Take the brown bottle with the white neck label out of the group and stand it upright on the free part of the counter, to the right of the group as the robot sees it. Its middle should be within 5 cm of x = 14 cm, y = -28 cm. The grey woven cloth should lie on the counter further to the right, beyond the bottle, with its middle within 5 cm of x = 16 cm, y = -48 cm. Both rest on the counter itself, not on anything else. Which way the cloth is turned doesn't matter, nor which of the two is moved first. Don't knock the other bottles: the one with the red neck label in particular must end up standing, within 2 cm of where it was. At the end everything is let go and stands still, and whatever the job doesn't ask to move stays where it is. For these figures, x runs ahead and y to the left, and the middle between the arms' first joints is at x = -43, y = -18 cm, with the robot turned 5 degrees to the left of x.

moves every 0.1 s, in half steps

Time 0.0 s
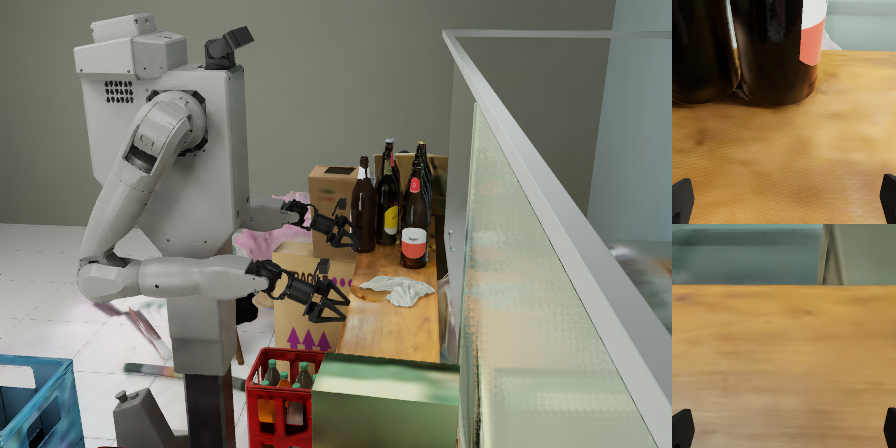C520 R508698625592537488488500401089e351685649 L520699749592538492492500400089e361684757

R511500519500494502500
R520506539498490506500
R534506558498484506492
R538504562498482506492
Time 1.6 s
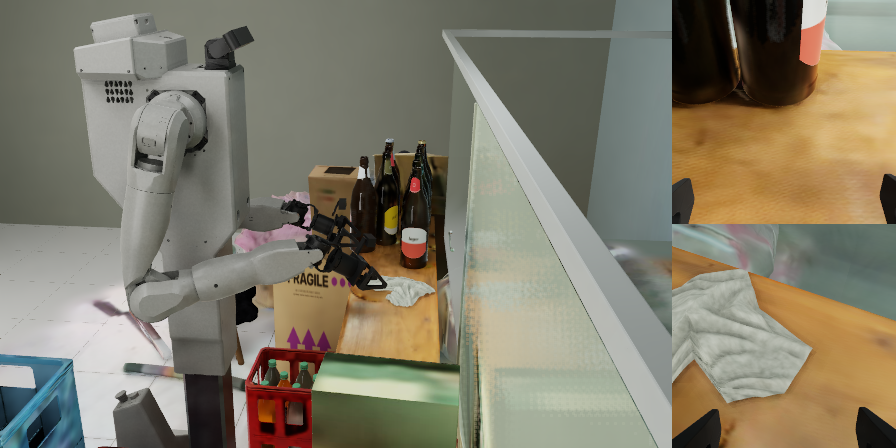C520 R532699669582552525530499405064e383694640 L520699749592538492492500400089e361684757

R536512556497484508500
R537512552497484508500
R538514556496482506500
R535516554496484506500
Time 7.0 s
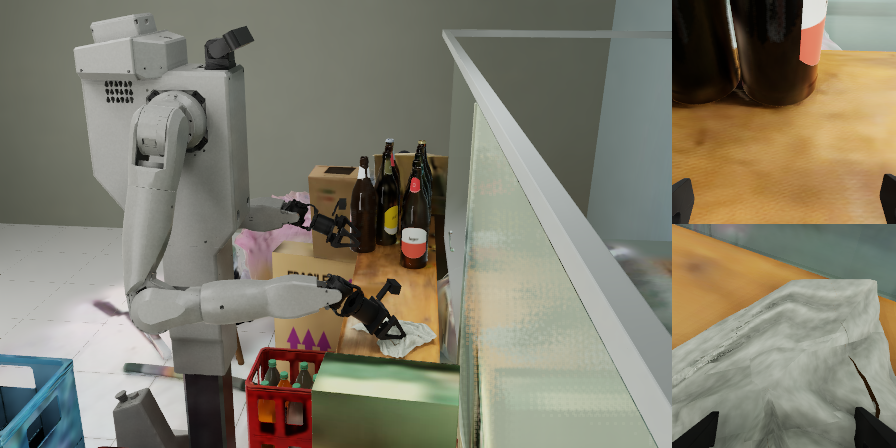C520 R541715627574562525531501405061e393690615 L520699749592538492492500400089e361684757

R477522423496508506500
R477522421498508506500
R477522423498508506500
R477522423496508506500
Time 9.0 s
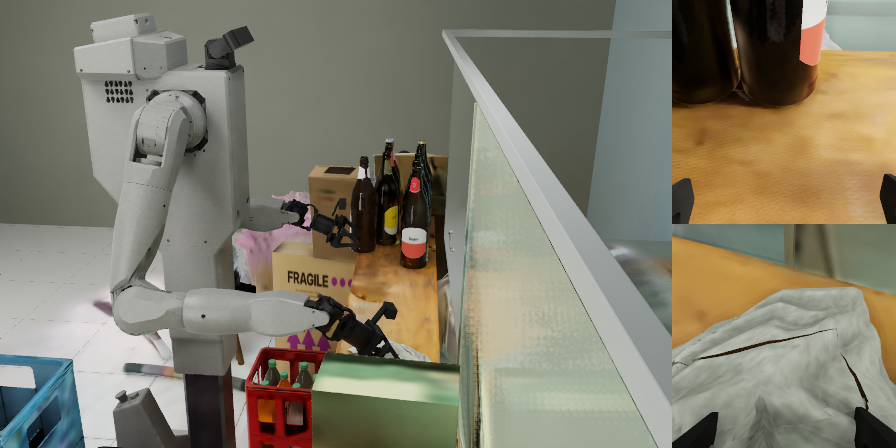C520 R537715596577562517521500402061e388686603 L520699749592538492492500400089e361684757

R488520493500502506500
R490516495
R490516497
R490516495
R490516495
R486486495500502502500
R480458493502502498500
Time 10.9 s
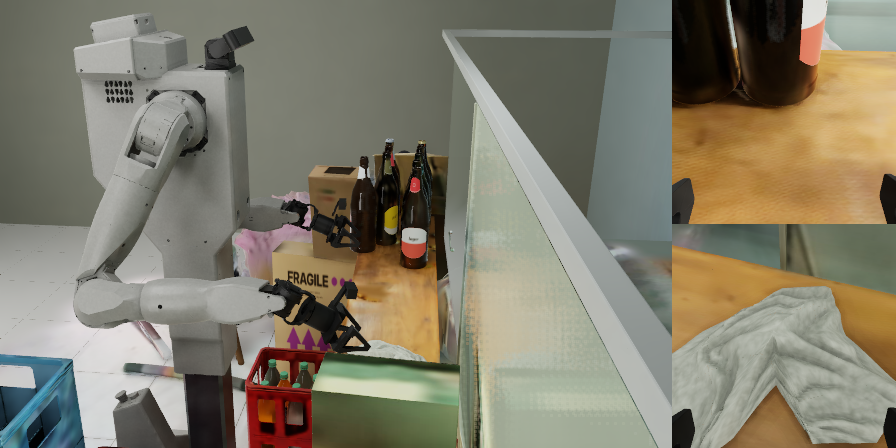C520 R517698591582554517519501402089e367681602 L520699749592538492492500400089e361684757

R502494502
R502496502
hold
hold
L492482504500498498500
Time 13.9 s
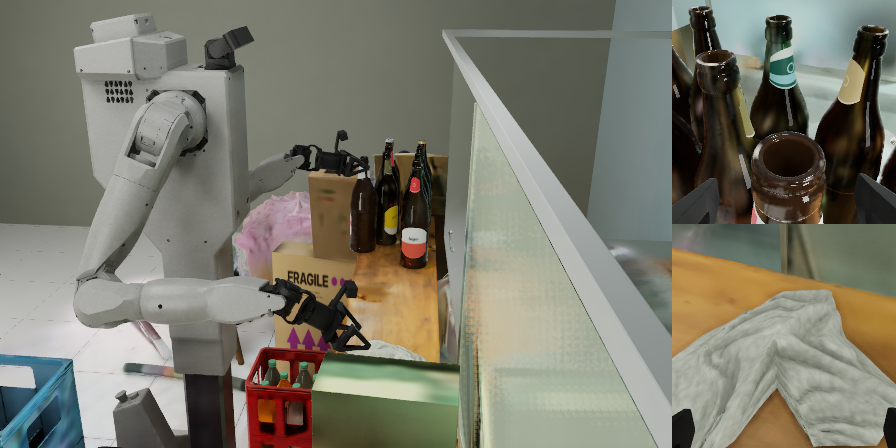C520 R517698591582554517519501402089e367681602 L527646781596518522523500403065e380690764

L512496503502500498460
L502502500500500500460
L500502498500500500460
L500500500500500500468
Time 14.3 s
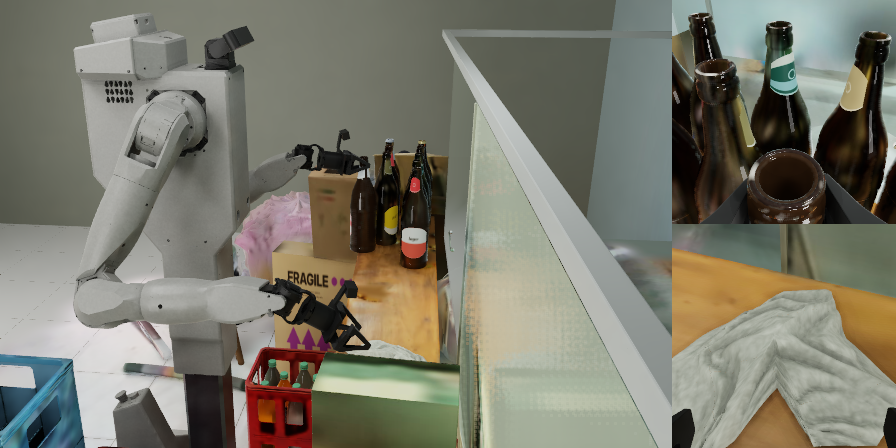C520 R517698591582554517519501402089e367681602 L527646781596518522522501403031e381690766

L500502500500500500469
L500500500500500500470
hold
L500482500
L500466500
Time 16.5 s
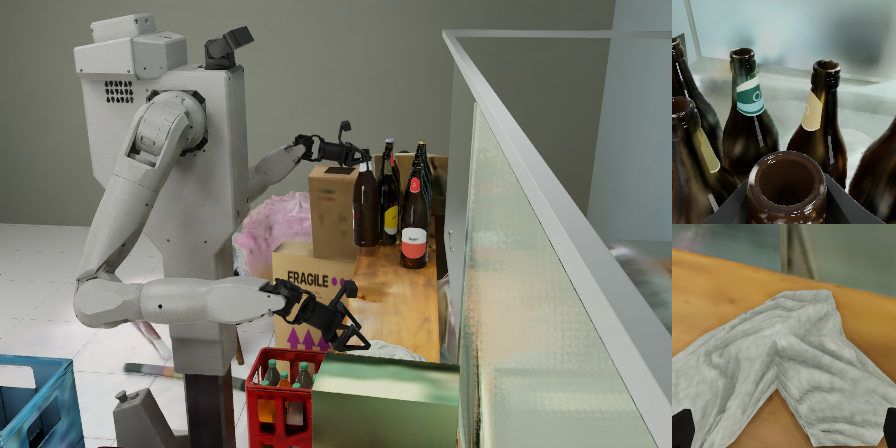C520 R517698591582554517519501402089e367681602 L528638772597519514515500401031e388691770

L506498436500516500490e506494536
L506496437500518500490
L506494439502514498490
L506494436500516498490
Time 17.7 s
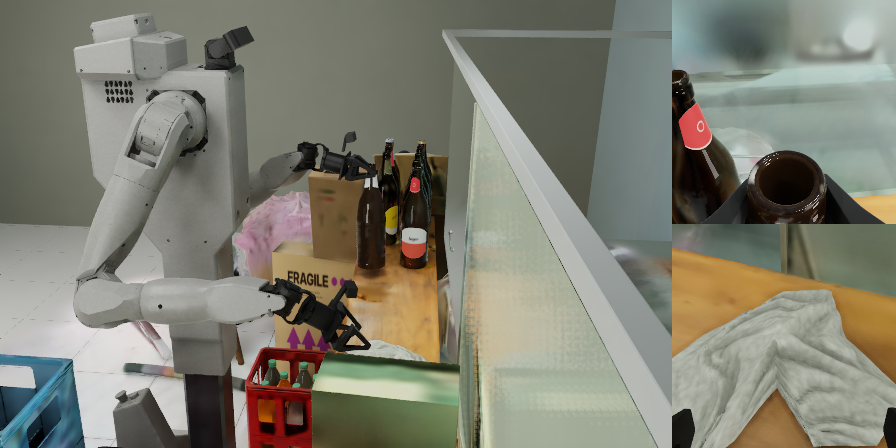C520 R517698591582554517519501402089e367681602 L531638729595520478478499403031e400690782

L512494441500514498490
L510496433500516500490e547498509
L509498427500518500490e553496515
L512496435500516498490
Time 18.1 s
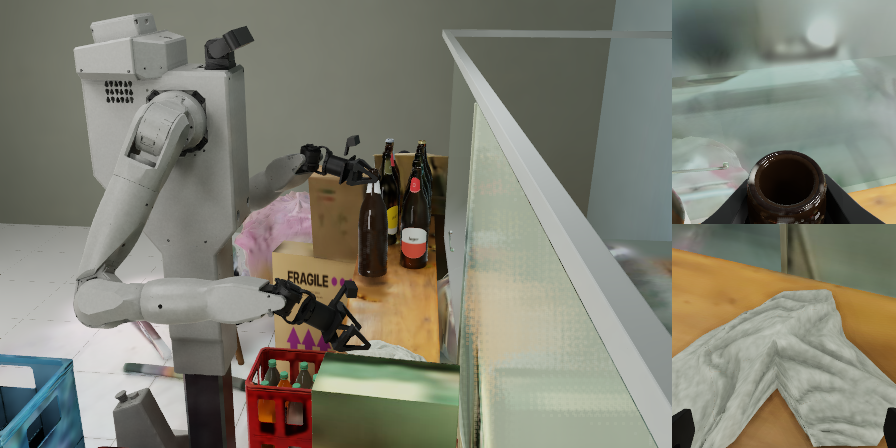C520 R517698591582554517519501402089e367681602 L532638713591520465464499407031e410690784

L514494441500514498490
L514494435500514498490
L512494431498516498490e556492504
L510494431498516498490e559490508
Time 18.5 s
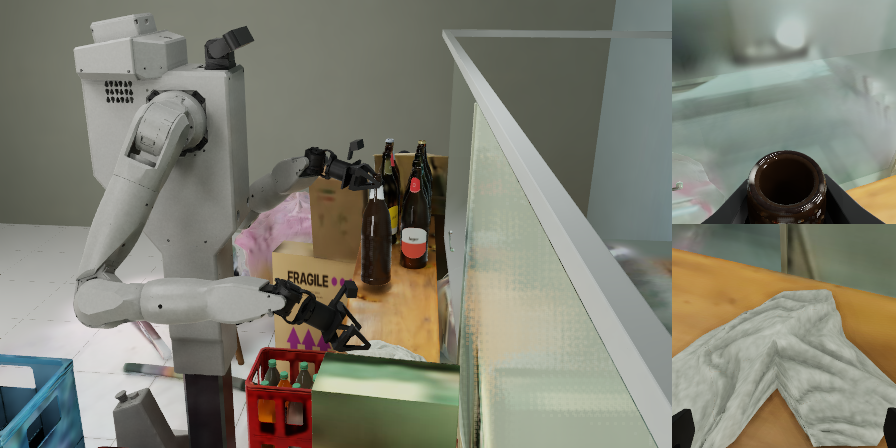C520 R517698591582554517519501402089e367681602 L533639699587520454454499411031e418689783

L512494433500518498490
L518494443500514498490
L516492435498514498490
L511492425498516498490e559490488
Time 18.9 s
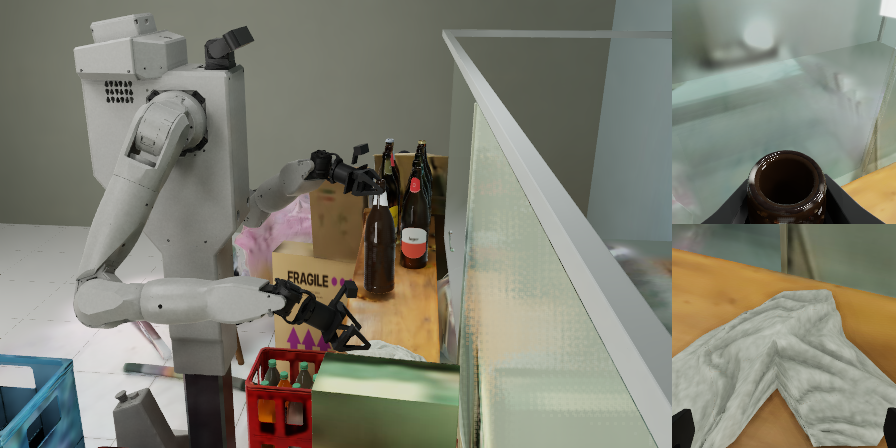C520 R517698591582554517519501402089e367681602 L535639686581520446444500417031e428688782

L509490427498518498490e562486494
L514488433498518498490
L518488439498514496490
L516492437498514498490
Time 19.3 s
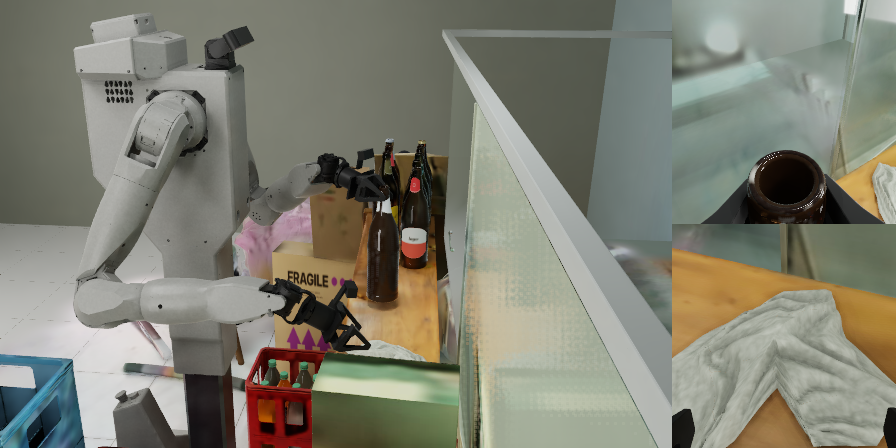C520 R517698591582554517519501402089e367681602 L536640672574520436434500425031e439686780

L509490427496514500490e557488474
L509488423496510500490e558486468
L514484429498508498490
L518484433
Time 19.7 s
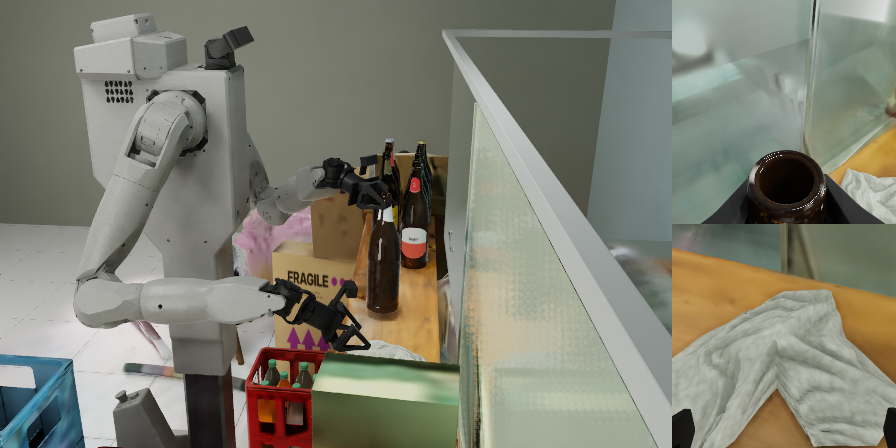C520 R517698591582554517519501402089e367681602 L536640658568521430428500430031e447684775

L516488435
L510494437
L505492454
L506502470e519492491
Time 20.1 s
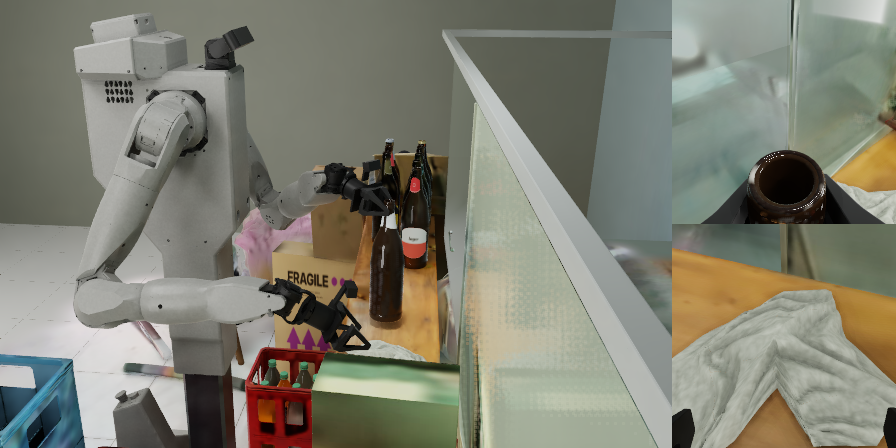C520 R517698591582554517519501402089e367681602 L537641647568520429428499431031e451684767

L509510483e516492505
L511514487
L512514493
L507504492
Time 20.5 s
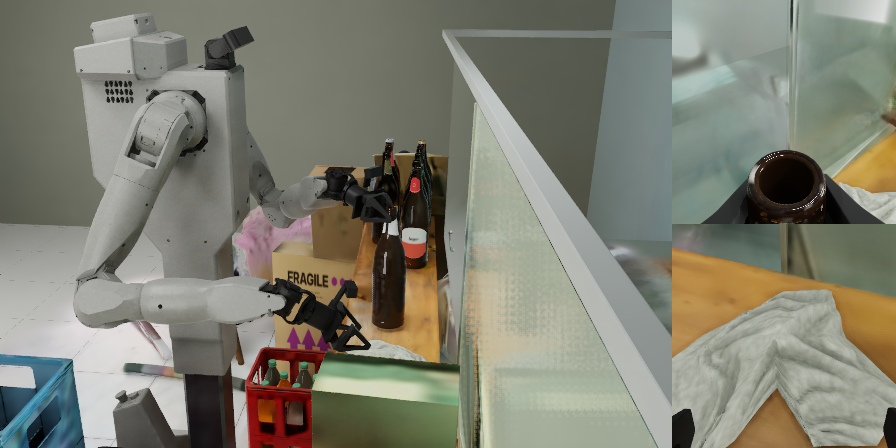C520 R517698591582554517519501402089e367681602 L538645645568520430428500430031e452683768

L504502494
L504504496
L502506496e504496508
L502512498e505496512
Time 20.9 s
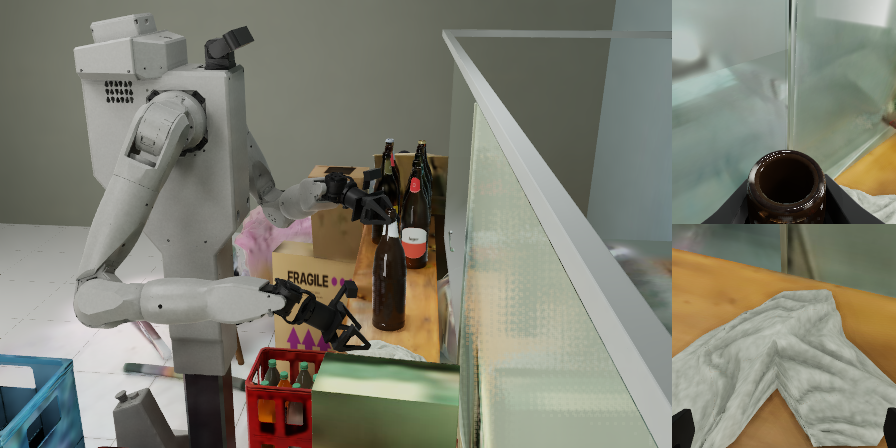C520 R517698591582554517519501402089e367681602 L538645645569518430429500430031e452683768

L504514500
L504512500
L504512498
L504512498
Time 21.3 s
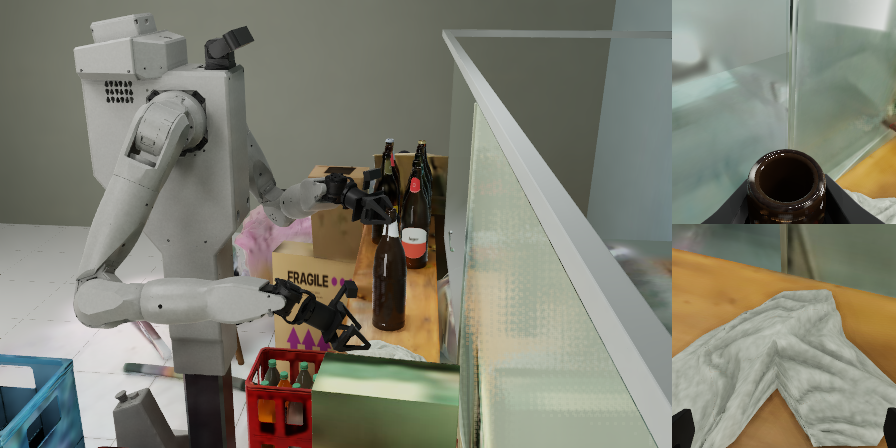C520 R517698591582554517519501402089e367681602 L538645645569517430429500430031e453682769

L504512498
L504512498
L502512498
L502512498
L502510500
L500508500
L498506500
L498506500
L500504500
hold
L500502500500500500530
L500502500500500500530
L500502500500500500526
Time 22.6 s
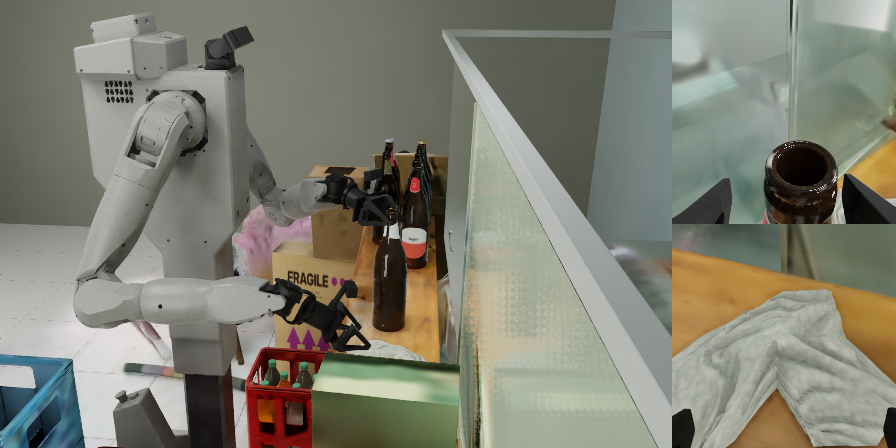C520 R517698591582554517519501402089e367681602 L538645645569517430429500430055e453682769

L500502500500500500507
hold
hold
hold
L487490513500500500520
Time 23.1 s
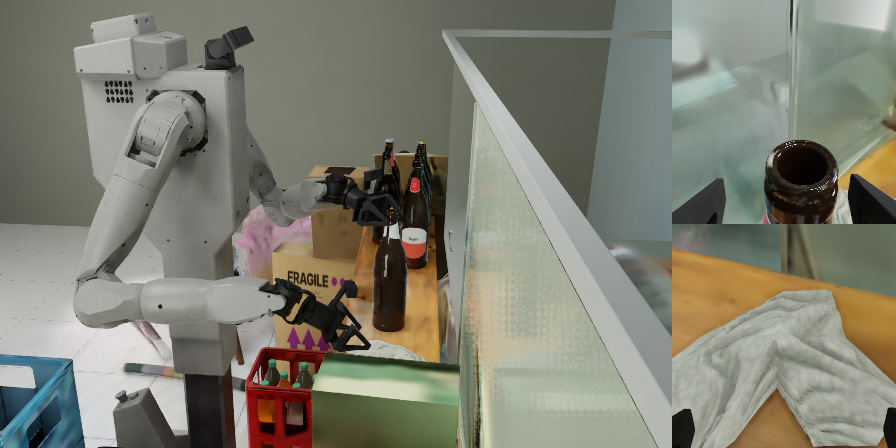C520 R517698591582554517519501402089e367681602 L538645645569518430429500430063e452682769

L474476528500500500520
L455458545500500500518
L445450558500500500509
L447454555500500500509
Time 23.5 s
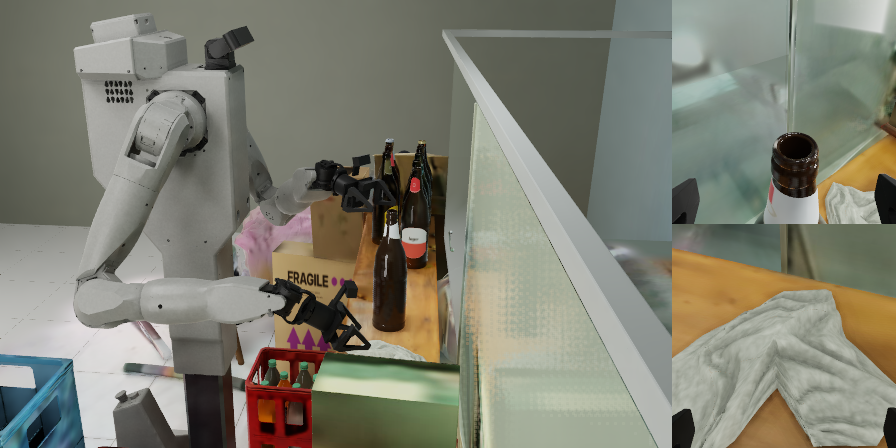C520 R517698591582554517519501402089e367681602 L530637653569517429429499430085e449683774

L455462547502500500506e495490546
L474480526e504490532
L493492510
hold
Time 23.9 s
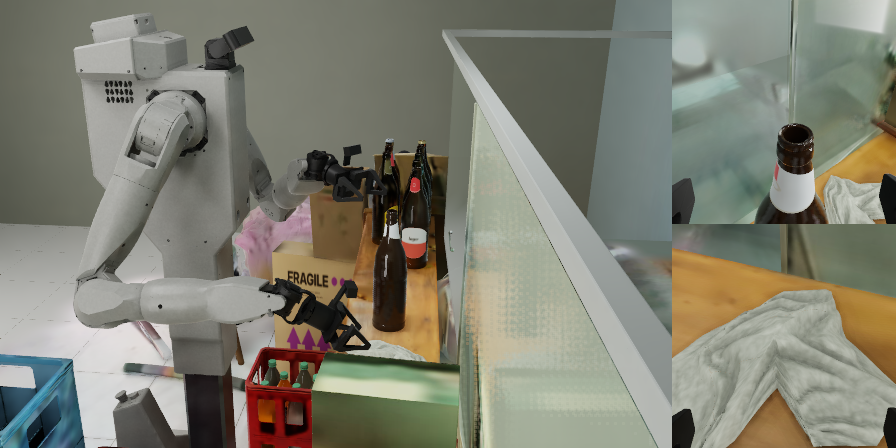C520 R517698591582554517519501402089e367681602 L526633659569517430429499430088e449682780

hold
hold
hold
hold
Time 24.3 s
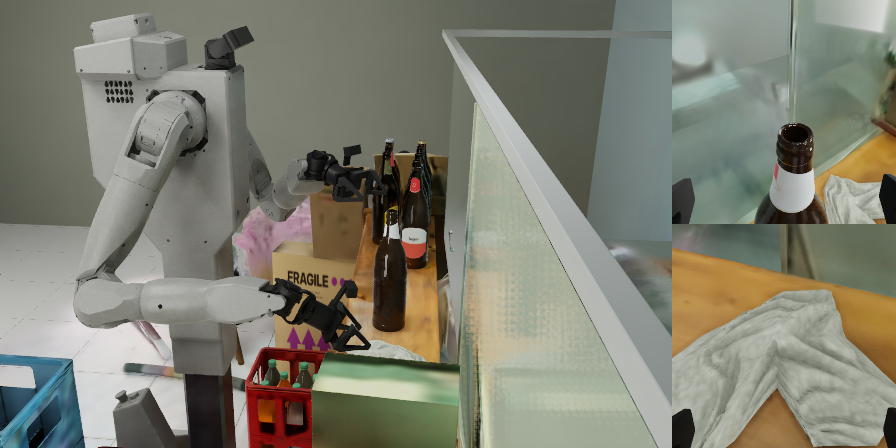C520 R517698591582554517519501402089e367681602 L525633659569518430429499430088e449682779

hold
hold
hold
hold
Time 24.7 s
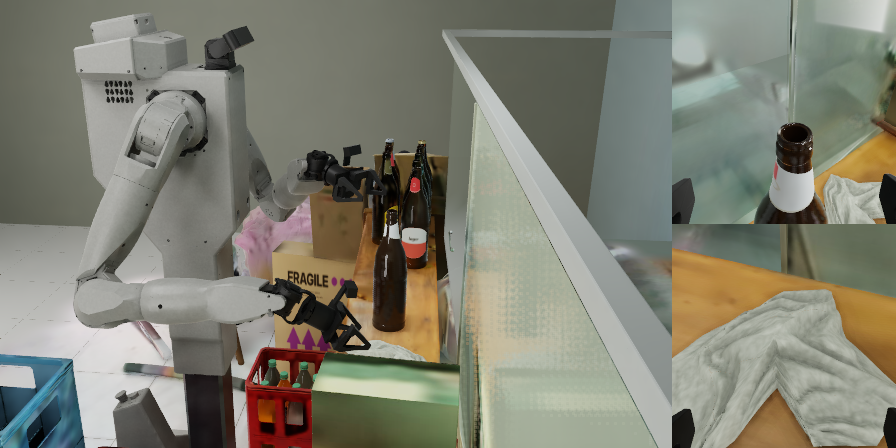C520 R517698591582554517519501402089e367681602 L525633658569518430429499430088e449682779

hold
hold
hold
hold
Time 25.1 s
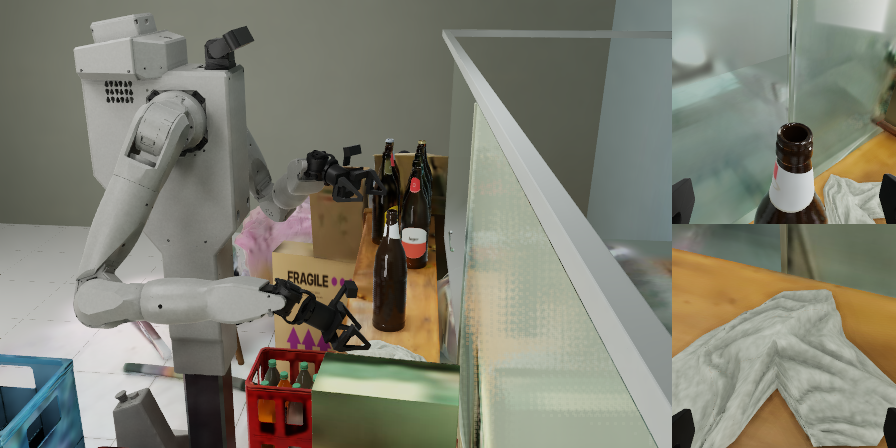C520 R517698591582554517519501402089e367681602 L525633658569518430429499430088e449682779

done
